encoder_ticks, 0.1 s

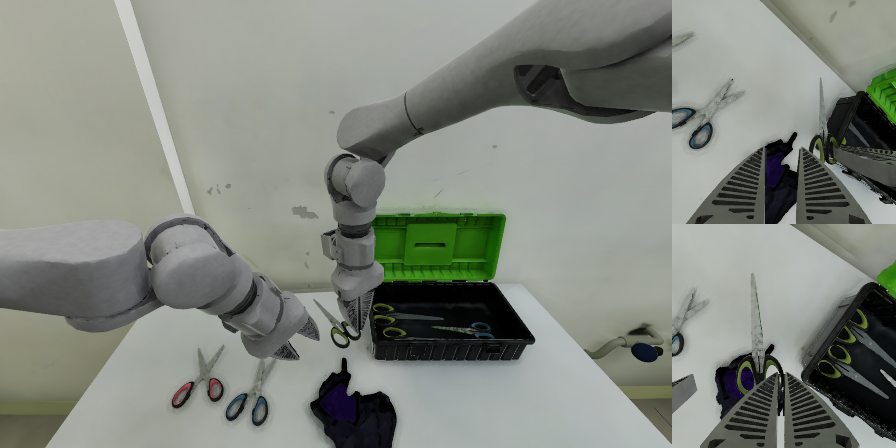R joints 72 -2 -137 -79 169 -59 -29, 446 -19 136, -4 -5 -100, 56 -83 2, 5. L joints -64 74 132 -158 -164 -31 55, 386 90 155, 34 -27 -90, 50 -76 42, 41. Base. Camera 46 26 626, 86 0 -50, -1 -100 -1
2863,2025,488,1146,3971,1375,1720,5,1321,2894,3546,247,183,1699,2671,41,0,0,2048

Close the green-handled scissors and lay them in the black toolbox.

2864,2009,487,1138,3954,1375,1727,0,1274,2899,3584,259,178,1729,2667,45,0,0,2048
